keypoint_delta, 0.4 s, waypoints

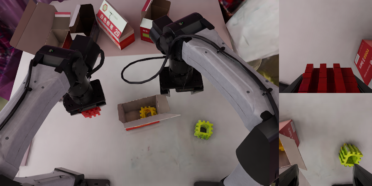R 86 565 269, 9 100 -3, 100 -9 2, 65. L -181 577 232, -4 100 2, 95 4 33, 50. Camera 722, -5 90 43, 100 6 0

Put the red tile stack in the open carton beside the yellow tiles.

R590545463477497508491505473 L621482516472504496477491515
